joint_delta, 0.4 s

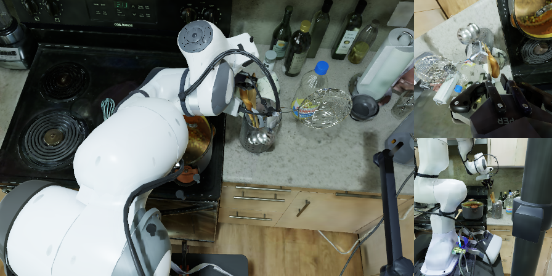R joints 3 4 -26 -123 -18 150 16, 590 -271 289, 31 -32 -89, 46 87 -15, 28. Camera 16 -182 1098, 45 0 -89, 0 -100 0

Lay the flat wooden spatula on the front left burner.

R478587509554558537447501
